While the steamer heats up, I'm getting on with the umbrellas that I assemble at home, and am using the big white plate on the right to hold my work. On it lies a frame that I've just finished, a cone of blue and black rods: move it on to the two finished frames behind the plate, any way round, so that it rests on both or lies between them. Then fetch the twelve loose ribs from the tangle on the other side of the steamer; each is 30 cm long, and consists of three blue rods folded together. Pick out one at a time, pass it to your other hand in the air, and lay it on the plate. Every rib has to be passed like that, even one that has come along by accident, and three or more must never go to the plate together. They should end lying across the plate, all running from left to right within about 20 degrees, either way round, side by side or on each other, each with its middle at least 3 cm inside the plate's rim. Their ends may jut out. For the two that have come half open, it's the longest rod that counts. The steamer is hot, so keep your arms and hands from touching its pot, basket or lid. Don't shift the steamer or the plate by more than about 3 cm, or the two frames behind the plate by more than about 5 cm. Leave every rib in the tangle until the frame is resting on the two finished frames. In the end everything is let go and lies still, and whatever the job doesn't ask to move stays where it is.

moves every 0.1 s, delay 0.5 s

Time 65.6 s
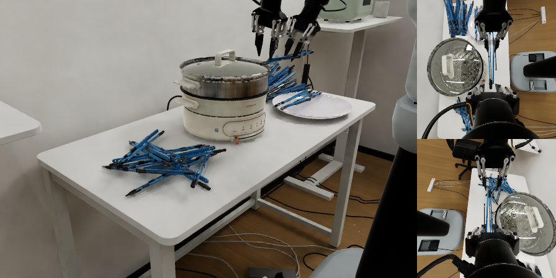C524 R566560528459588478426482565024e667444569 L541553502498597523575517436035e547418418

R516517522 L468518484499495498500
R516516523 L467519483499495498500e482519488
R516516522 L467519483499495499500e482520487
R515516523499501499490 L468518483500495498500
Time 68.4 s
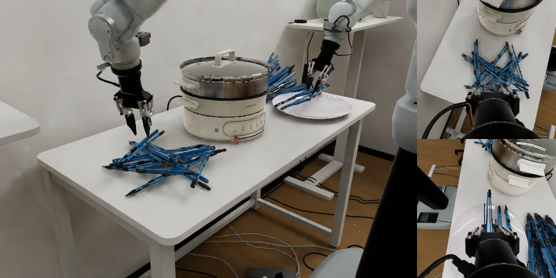C524 R601603588463589474427490568024e682471577 L461597466507598520594500466035e518467414

R502509506 L489507492
R502507505 L492506493
R501506505 L493506493498499500500
R501505505 L493505494
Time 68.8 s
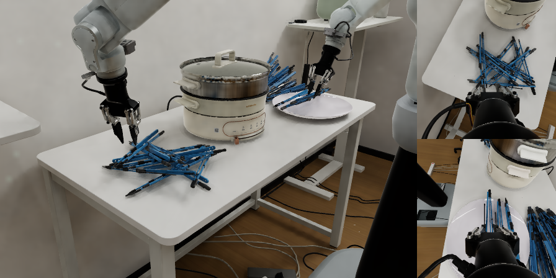C524 R603608592463589474427490568024e681474577 L455600463508598520595499469035e517475416

R501505505 L493505495499498500500e499513499
R501505504 L493505494e500513498
R500503503 L496504492
R498501501 L496503489
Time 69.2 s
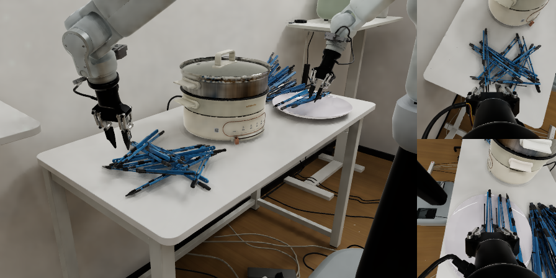C524 R605611594464589474427490568024e679477578 L452602462507598520595499469035e516480417

R498499501 L498502491
R498499501 L498502491
R498498501 L499502491
R498498501 L499502491
